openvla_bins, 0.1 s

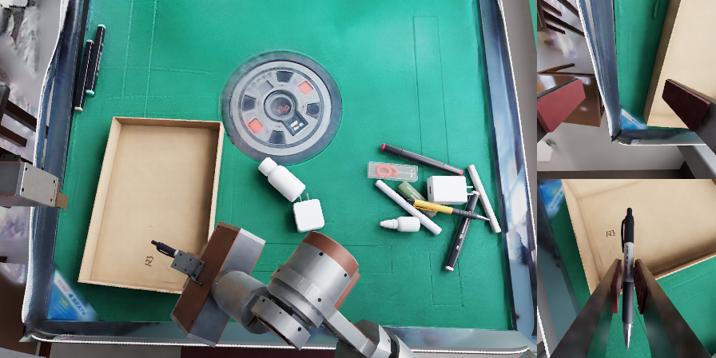R -126 137 683, -46 -3 89, 44 -88 20, 12. L -379 35 673, 2 24 97, 100 2 -2, 84. Camera 763, -2 -24 -97

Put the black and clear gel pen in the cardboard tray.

113 130 134 128 126 126 0 128 128 128 128 128 128 255
